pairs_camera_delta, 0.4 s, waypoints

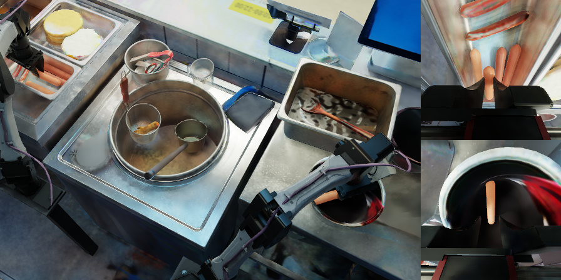R 363 135 1102, 29 34 89, 28 86 -42, 45. L -642 -251 1451, -17 43 88, 47 -76 46, 19. Camera 1218, 0 -51 -86

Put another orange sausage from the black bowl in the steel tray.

R: position x=-8 y=+21 z=+33 rotation rx=+0.5 ry=-0.7 rz=-0.1 grip=+1 | L: position x=+0 y=+25 z=+29 rotation rx=+0.1 ry=+0.2 rz=+0.0 grip=-19
